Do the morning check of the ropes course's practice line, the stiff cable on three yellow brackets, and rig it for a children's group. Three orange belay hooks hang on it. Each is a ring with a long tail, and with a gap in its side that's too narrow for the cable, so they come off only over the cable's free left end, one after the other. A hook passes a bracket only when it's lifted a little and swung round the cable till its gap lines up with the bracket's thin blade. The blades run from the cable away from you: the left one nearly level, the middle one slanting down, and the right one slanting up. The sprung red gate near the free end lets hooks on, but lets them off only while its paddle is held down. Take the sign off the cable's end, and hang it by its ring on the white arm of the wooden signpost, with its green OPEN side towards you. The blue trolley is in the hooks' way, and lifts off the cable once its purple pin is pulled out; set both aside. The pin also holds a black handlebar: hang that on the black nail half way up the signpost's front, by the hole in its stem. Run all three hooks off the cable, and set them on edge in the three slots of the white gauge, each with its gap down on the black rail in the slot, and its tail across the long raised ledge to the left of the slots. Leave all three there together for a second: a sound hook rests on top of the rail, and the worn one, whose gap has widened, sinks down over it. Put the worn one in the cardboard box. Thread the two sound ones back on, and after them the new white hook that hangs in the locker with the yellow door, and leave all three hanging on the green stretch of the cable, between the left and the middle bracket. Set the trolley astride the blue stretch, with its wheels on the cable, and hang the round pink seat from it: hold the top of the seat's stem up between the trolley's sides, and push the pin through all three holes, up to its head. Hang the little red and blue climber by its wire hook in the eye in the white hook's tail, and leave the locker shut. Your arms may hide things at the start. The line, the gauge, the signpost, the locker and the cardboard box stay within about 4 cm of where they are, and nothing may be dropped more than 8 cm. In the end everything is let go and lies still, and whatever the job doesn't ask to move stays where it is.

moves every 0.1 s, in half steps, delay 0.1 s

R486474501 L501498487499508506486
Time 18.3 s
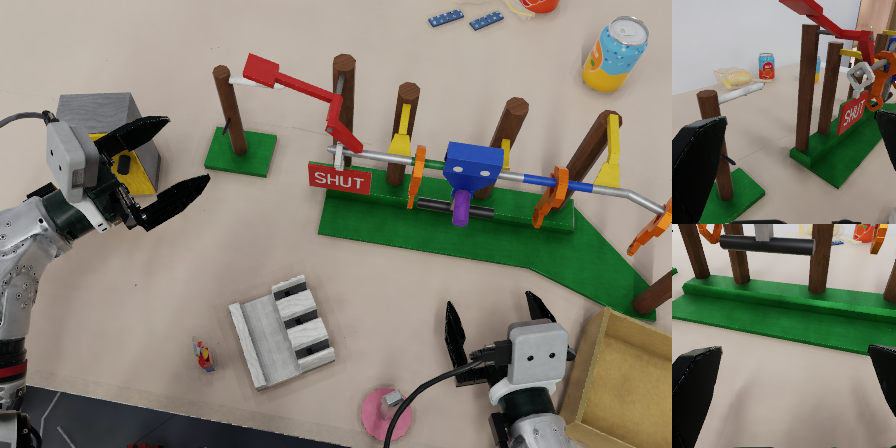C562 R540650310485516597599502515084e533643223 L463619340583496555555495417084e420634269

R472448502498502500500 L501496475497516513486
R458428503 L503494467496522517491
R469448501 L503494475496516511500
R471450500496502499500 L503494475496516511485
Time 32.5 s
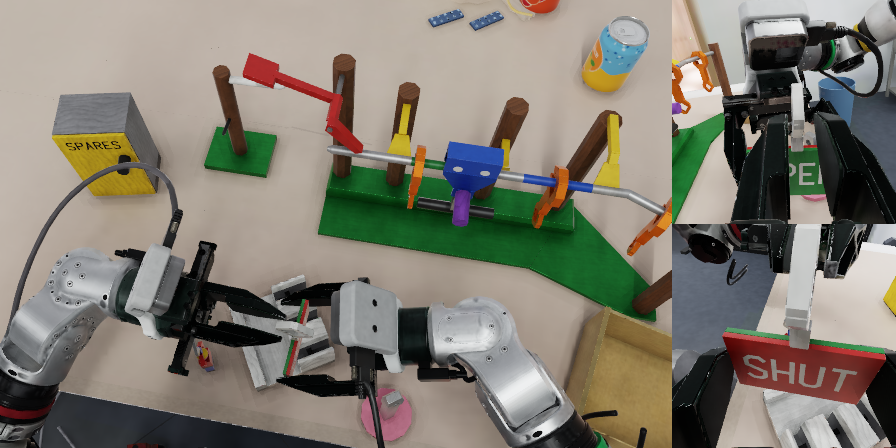C562 R486632293403525502500492600067e551624251 L489618292597496475475509404006e421637266

R500500500500500500490 L498500500500500500495
L498500500500500500495
R500500500500500500504 L500500500500500500495
hold
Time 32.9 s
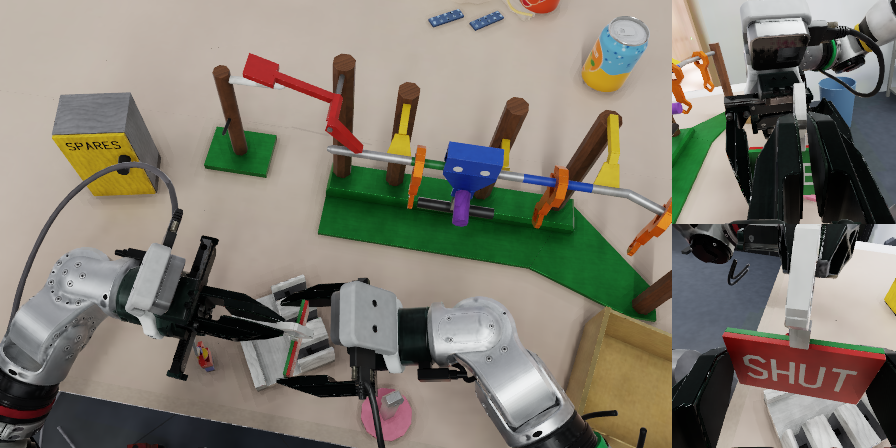C562 R486632293403525502500492600067e551624251 L489618292597496475475509404006e421637266

R500500500500500500490
R500500500500500500514
R500500500500500500514
R500500500500500500510
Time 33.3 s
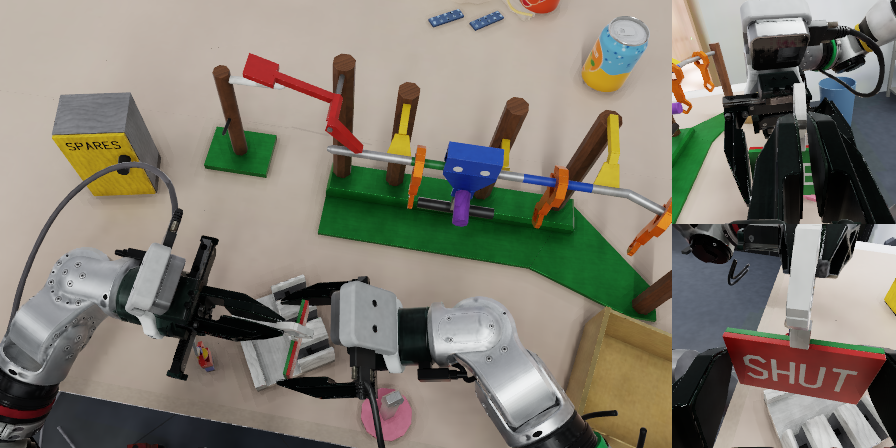C562 R486632293403525502500492600078e551624251 L489618292597496475475509404006e421637266

hold
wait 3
R529492500502500498500
R557484500503500497500
R553486501
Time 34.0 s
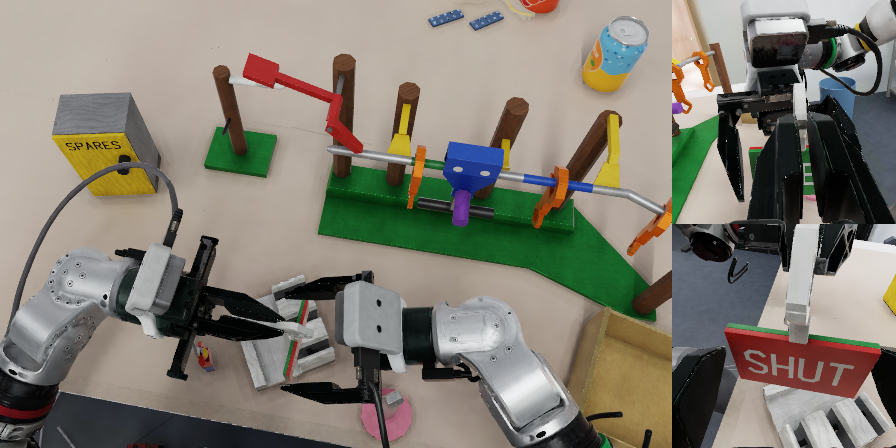C562 R491631293404527503500491600079e552623250 L489618292597496475475509404006e421637266

R545486511515496493500 L496498517496484499495
R543488519525492484500 L491496535491468498495
R551492528536492476495 L490494547489458498495
R547496529537492473495 L490490549489456498495
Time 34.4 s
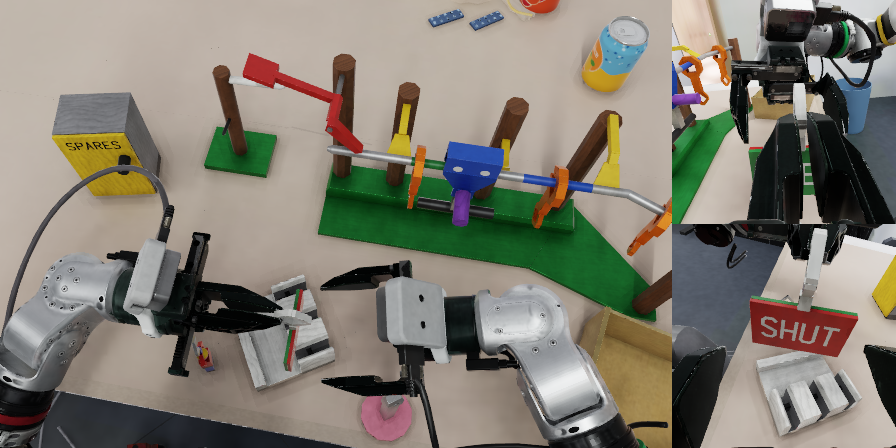C562 R498628296406534502494477597077e554619250 L488618298600495493493505400006e420637263

R545498529537492473493 L488490550489456498495
R544496531537490473495 L488490548489456496495
R546496531537492473493 L488492548489456496495
R546496531537492473495e507468513 L488492548487456497495
